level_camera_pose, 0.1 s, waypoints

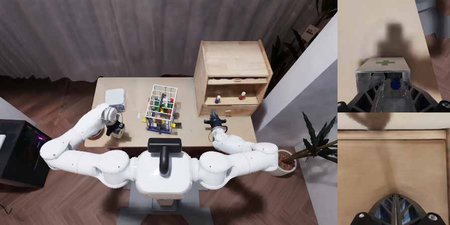R 319 1174 649, -2 26 97, -100 -1 -2, 0. L -339 1184 504, -1 100 0, -31 0 -95, 22. Camera 1274, 1 88 48, 100 -1 0
R580794412498526597400499498000 L415796376499600500469500405022

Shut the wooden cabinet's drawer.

R577794404498526597400500498000 L416787376499600500470500405021
